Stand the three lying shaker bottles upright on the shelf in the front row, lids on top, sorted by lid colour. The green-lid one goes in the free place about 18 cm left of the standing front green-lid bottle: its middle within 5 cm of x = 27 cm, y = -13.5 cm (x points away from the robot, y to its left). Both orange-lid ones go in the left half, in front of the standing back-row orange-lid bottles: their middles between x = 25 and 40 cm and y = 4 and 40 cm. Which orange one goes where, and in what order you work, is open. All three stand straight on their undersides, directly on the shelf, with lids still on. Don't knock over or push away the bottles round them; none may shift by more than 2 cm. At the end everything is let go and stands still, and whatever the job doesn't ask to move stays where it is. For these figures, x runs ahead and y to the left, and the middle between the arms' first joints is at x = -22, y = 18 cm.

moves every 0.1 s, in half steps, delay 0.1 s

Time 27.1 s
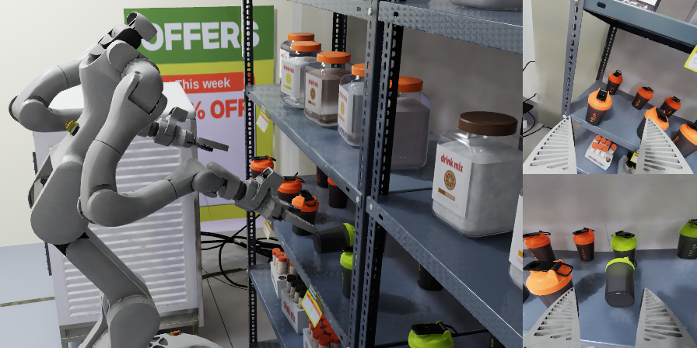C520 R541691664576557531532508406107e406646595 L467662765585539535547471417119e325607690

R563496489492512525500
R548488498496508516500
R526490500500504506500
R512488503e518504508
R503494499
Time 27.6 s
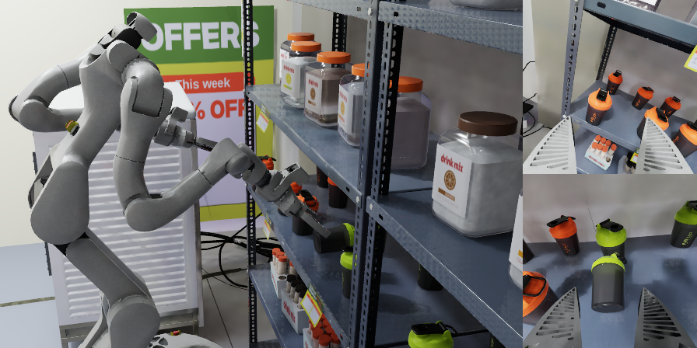C520 R549692663569568524525508404103e424656614 L467662765585539535547471417119e325607690

R503494493
R502494496
R500494496
R500496496
hold
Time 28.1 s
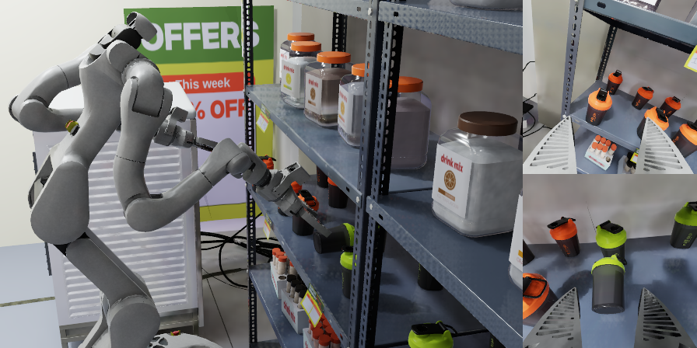C520 R550691663570568523525508403103e427656614 L467662765585539535547471417119e325607690

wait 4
R514514508497498507500
R528528516496498516500
R546542525494498519500
R556550527495498517500
R554554522494498515500
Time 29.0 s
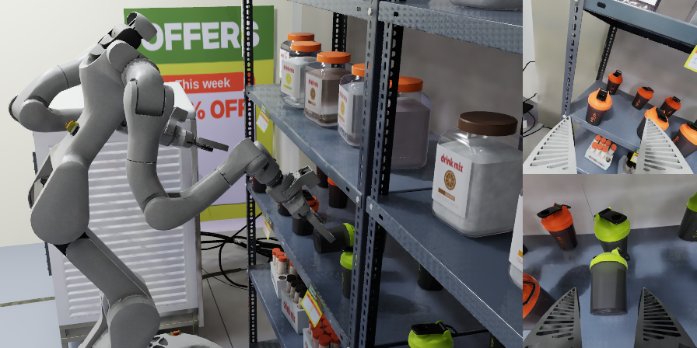C520 R556700665560577521525507403103e439656618 L467662765585539535547471417119e325607690

R547552522497498512500
R534538518499498508500e551492486
R528526511498498504500e538492481
R516512502497500501495
R507504503498500499495
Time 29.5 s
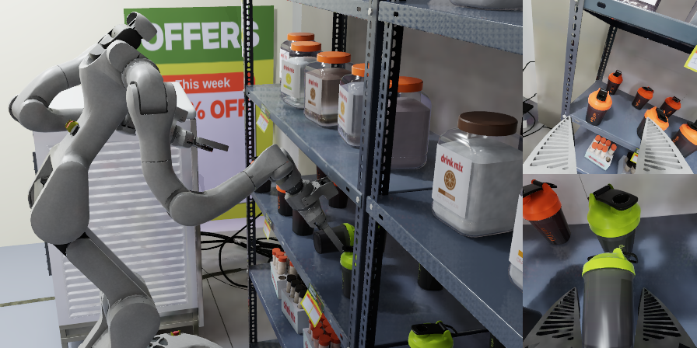C520 R563709668555581521526507404101e451655618 L467662765585539535547471417119e325607690

R502500505500500500492e507498488
R502502505500500500492e507498488
R504502500498500499492
R501502503500500500492
R498500506500500500492
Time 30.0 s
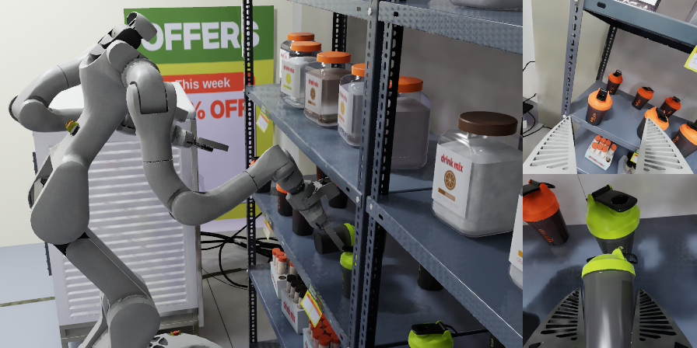C520 R564709668555581520525507404089e452655617 L467662765585539535547471417119e325607690

R498500506500498500495
R498500504500498500492
R499500502500500500495
R499500502502500501495
R500500500502500501506
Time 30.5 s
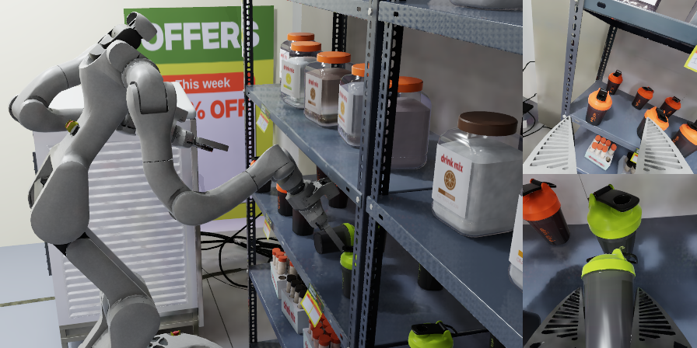C520 R563709669555581520526507404087e452655616 L467662765585539535547471417119e325607690

hold
hold
hold
R493494495
R486486492
R472472484499500497500
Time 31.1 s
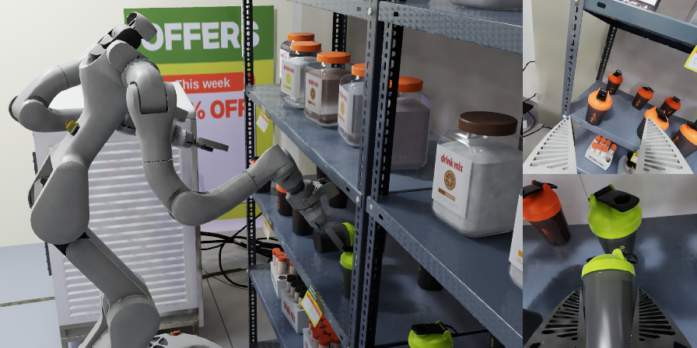C520 R562708668554581521526508404087e449654613 L467662765585539535547471417119e325607690

R461460480500500494500
R461454469507498477500e418496390
R467454458512496462500e374476329
R482470449509496452500
R488482460511494453500
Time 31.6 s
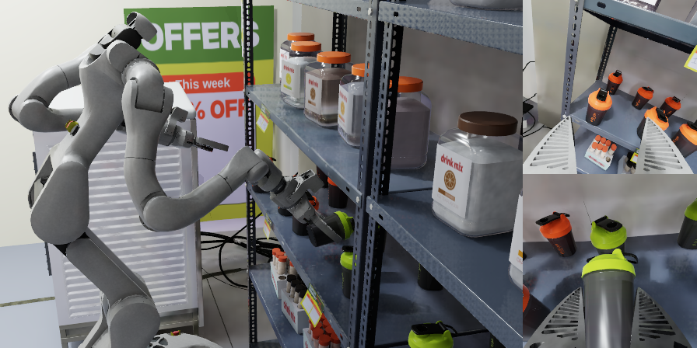C520 R559695660573563527528508404087e432652596 L467662765585539535547471417119e325607690

R497492471513494453500
R508498471513496453500
R517502475515498452500
R526500474516498450500
R530498475516500450500
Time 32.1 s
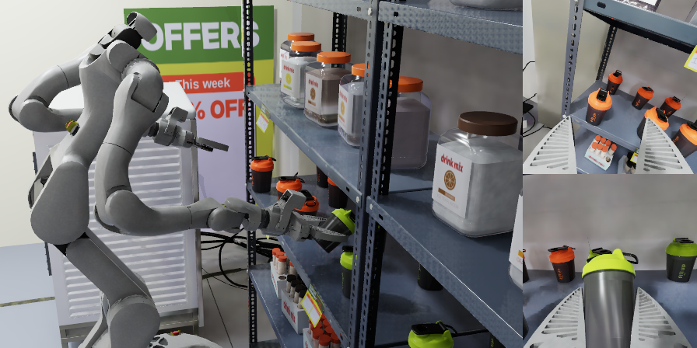C520 R563692654591522536536506407087e415646588 L467662765585539535547471417119e325607690

R534492475516500450500
R527500481515500454500
R522510483513502458500
R510518496509500473500
R504520502505500487500
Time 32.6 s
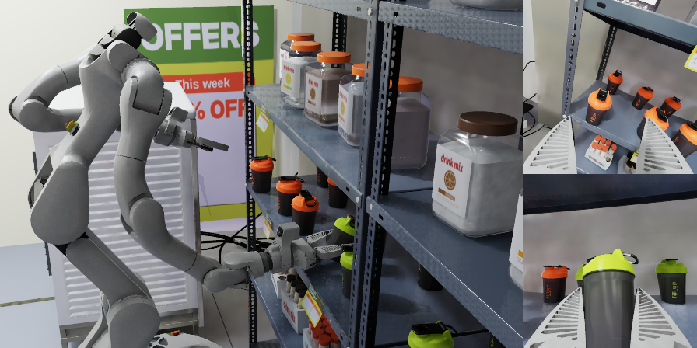C520 R568695648592487536537503407087e425654605 L467662765585539535547471417119e325607690

R493516501
R481520499
R471520497
R467520495
R467518495
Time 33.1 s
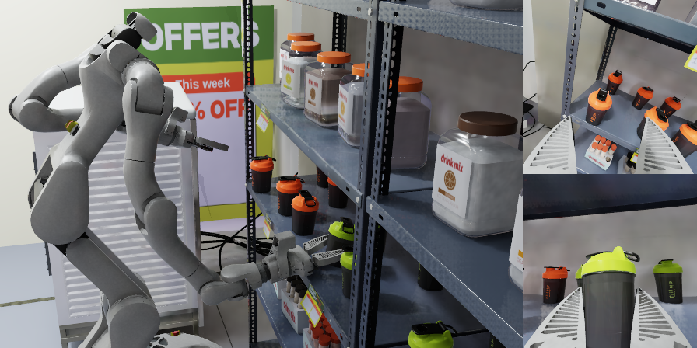C520 R564697646592484536537503407087e430656612 L467662765585539535547471417119e325607690

R471516497
R482512501
R490510504
R493508506
R495506507
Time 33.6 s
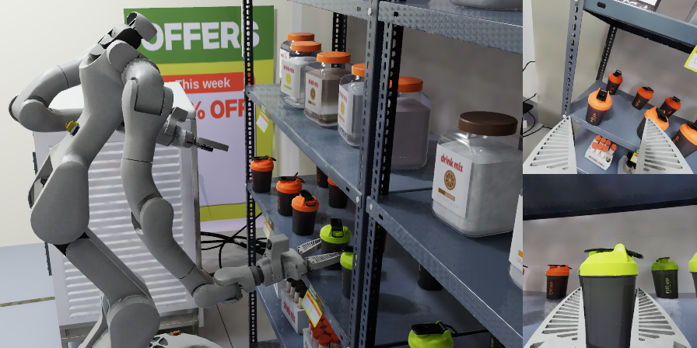C520 R561698644592484536537502407086e428656611 L467662765585539535547471417119e325607690

R495506507
R495506507
R498506506
R498506504
R498506504
R498504504499500502530
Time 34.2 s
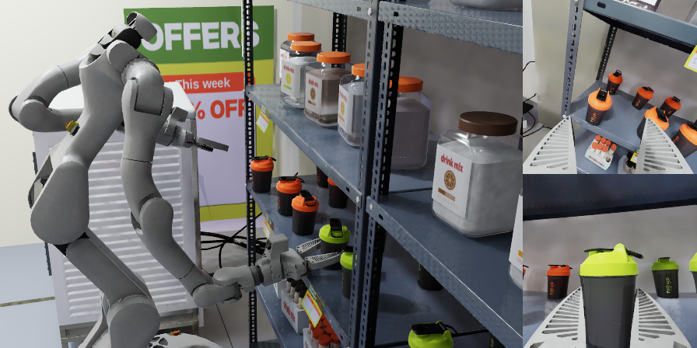C520 R561698645592484536537503407086e427656610 L467662765585539535547471417119e325607690

R498504504499500502530
R484494498498500504519
R472488490497500507500
R445480475492500514500
R428472464490500520500
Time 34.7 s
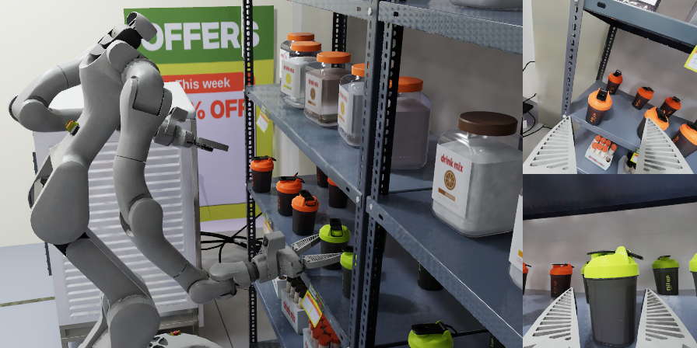C520 R556697644593490536536504407113e417652602 L467662765585539535547471417119e325607690

R419474465490498520500
R421476467490498520500
R442482472492500514500e430442449
R460486481494500510500e451458471
R480492490
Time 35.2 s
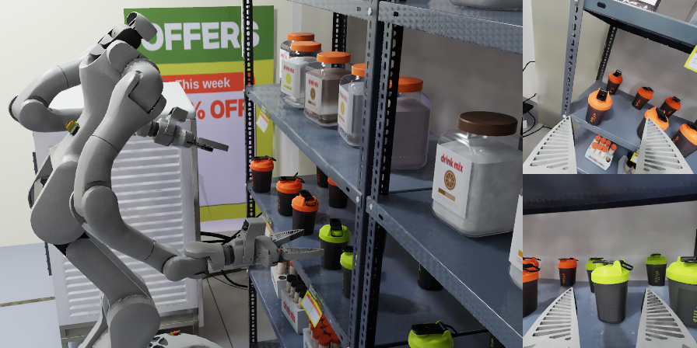C520 R540692638593505537536503407113e398639586 L467662765585539535547471417119e325607690

R493494495
R502494494
R505494493
R505494493
R503496497
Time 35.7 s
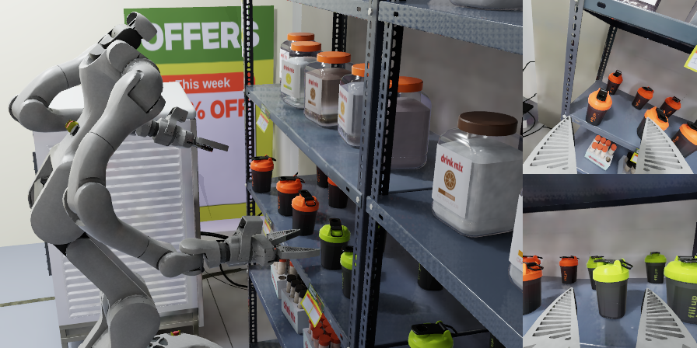C520 R539691637593506537536503407113e395637584 L467662765585539535547471417119e325607690

hold
hold
hold
hold
hold
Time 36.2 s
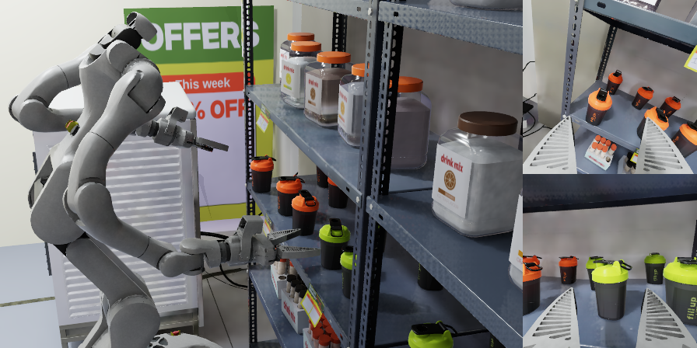C520 R539691637593506536536502407113e395637584 L467662765585539535547471417119e325607690

hold
hold
hold
hold
hold
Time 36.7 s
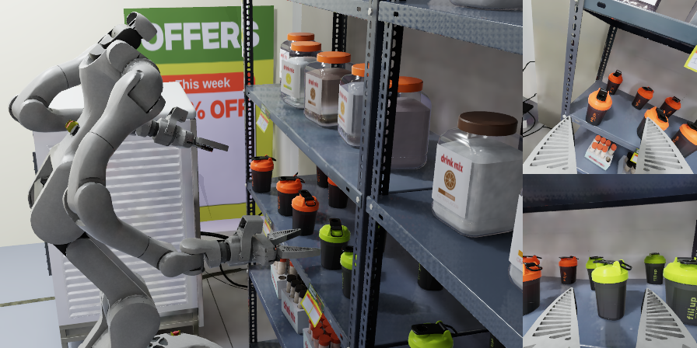C520 R540691637593506536536502407113e395637584 L467662765585539535547471417119e325607690

hold
hold
hold
hold
hold
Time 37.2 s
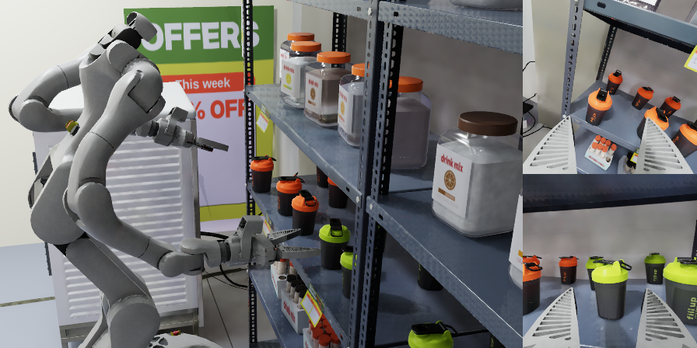C520 R540691637593506536536502407113e395637584 L467662765585539535547471417119e325607690

done
